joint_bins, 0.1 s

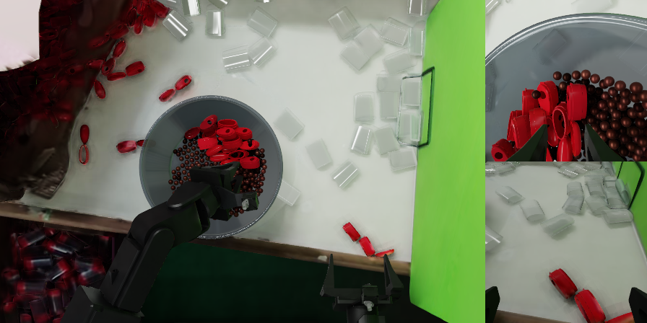R joints 5 5 -2 -105 -4 0 33, 438 -241 78, 92 -2 -38, -2 -100 2, 100. L joints 50 -8 -41 55 -3 -45 -24, 612 -8 87, 49 -54 -69, -86 -18 -48, 28. Camera 563 -22 1298, 6 0 -100, -2 -100 0

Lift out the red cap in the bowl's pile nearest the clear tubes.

128 128 128 128 128 128 128 253 126 129 128 127 125 132 129 70
